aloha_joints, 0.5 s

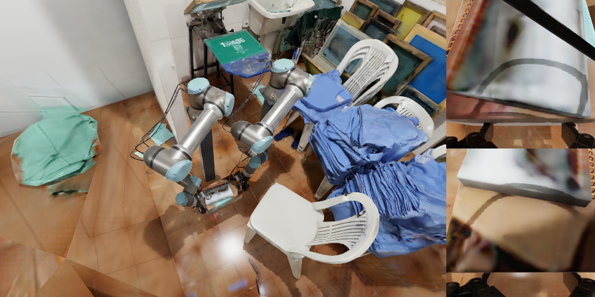R joints 209 18 92 -221 -98 198, -303 102 -541, -4 37 -93, 99 17 2, 88. L joints 219 6 97 -172 -80 28, -350 391 -538, 8 -39 -92, -99 -16 -2, 88. Camera -914 440 999, 52 -19 -83, -34 -94 0
[3.829, 0.111, 1.690, -3.005, -1.391, 0.495, 1.00, 3.644, 0.315, 1.610, -3.850, -1.712, 3.451, 1.00]

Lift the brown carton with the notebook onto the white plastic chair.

[3.890, 0.025, 1.759, -2.992, -1.381, 0.531, 1.00, 3.678, 0.234, 1.716, -3.885, -1.719, 3.457, 1.00]
